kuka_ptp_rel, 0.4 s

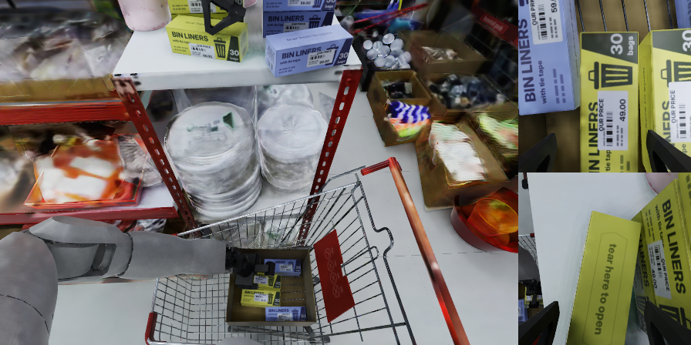R joints -110 -4 92 74 -57 -44 51, 553 321 73, 4 55 -83, 95 24 20, 69. L joints 30 47 -89 -78 23 15 16, 376 188 -722, 13 -39 -91, -97 -24 -4, 72. Torso joints -311. Base. Head 21 53. Camera 134 79 254, 56 22 -80, 36 -93 -1

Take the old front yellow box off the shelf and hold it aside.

R: PTP_REL {A1 1.22, A2 -0.18, A3 -0.02, A4 0.78, A5 0.00, A6 0.22, A7 -1.42}
R: GRIP(69.1)
L: PTP_REL {A1 -0.22, A2 -0.64, A3 -0.09, A4 1.20, A5 -0.08, A6 -0.64, A7 0.00}
L: GRIP(70.9)
